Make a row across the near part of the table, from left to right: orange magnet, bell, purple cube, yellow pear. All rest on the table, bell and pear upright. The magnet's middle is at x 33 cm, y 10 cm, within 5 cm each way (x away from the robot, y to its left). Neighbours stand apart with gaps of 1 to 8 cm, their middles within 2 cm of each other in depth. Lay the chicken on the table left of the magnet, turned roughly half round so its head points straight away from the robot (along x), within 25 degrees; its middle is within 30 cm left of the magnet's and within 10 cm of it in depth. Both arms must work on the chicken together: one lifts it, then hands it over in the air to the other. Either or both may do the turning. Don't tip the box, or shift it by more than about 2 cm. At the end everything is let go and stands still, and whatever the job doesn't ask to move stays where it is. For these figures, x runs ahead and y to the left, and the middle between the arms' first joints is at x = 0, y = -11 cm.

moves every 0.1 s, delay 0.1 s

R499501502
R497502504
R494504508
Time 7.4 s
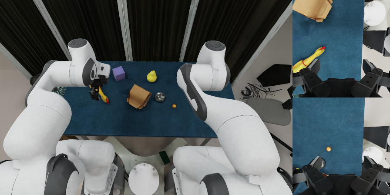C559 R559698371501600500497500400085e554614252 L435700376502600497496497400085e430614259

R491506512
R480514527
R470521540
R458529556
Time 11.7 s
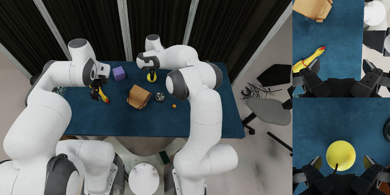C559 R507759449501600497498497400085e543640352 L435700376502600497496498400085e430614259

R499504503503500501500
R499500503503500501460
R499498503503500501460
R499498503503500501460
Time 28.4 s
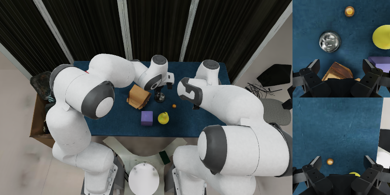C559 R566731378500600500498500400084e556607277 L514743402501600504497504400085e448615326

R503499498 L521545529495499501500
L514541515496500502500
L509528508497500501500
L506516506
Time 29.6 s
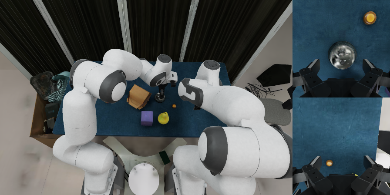C559 R567731378500600500498500400084e556607277 L520757411500600499498499400085e454626342

hold
L500498499
L499498498
L499499498
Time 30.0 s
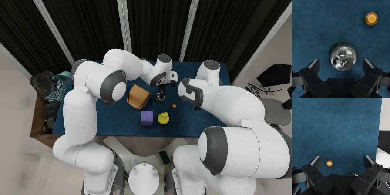C559 R567731378500600500498500400084e556607277 L521758412500600499498499400085e454627343

L499499498
L499499498
L499498498
L499498499
L499498499
L499498499
L499498499
L497506498
L495513497
L495524497
L496534498
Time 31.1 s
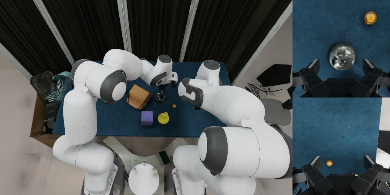C559 R567731378500600500498500400084e556607277 L520759411500600499498499400085e455628344

L498534500
L500531502
L502522503
L503514504503500498500
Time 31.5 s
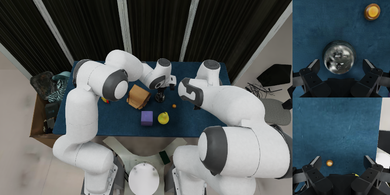C559 R567731378500600500498500400084e556607277 L519765410498600497498497400085e455630346

L504508505503500498460
L504505506503500498460
L503505505503500498460
L502505506502500498460
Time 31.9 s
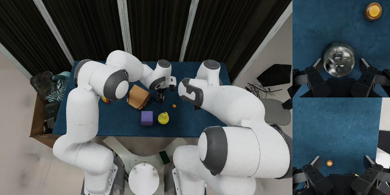C559 R567731378500600500498500400084e556607277 L519767410498600498498497400068e456631347

L502505504502500499460
L501506502501500499460
L500506501501500499460
L500506500500500499460
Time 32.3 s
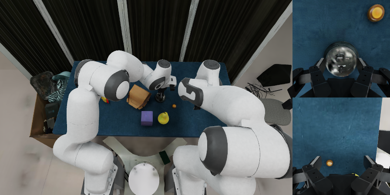C559 R567731378500600500498500400084e556607277 L520767411499600499498499400062e456631346

L499506499
L499506499
L499506499
L499506499
L499506499
L499506499
L499506499
L499499499
L499493499
L499472499
L499452499
L498426497
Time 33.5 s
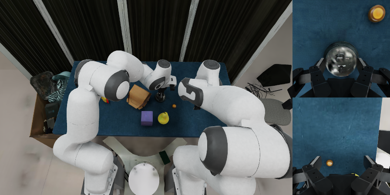C559 R567731378500600500498500400084e556607277 L520766412500600500498500400062e456630345

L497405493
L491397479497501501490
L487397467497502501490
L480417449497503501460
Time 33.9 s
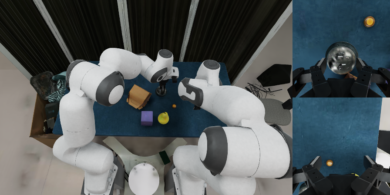C559 R567731378500600500498500400084e556607277 L521744413500600502500502400055e452622336

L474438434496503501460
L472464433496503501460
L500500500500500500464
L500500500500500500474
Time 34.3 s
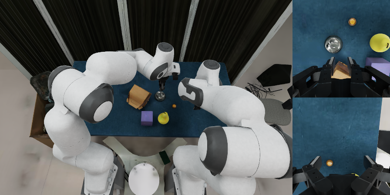C559 R567731378500600500498500400084e556607277 L518726402500600503500503400022e448613320

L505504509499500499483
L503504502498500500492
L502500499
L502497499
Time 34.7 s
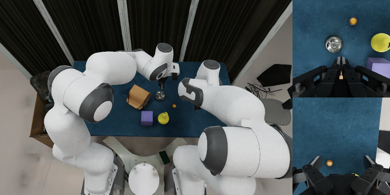C559 R567731378500600500498500400084e556607277 L518728403501600503500503400001e447613321

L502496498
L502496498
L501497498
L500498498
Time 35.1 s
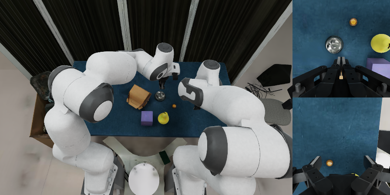C559 R567731378500600500498500400084e556607277 L519727404501600504500504400001e448613321

L498499498
L498499498
L498500498
hold
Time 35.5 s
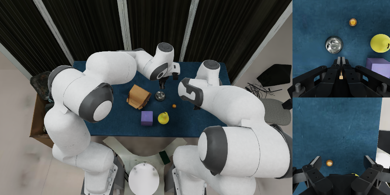C559 R567731378500600500498500400084e556607277 L519727403501600503500503400001e447613321

hold
hold
hold
hold
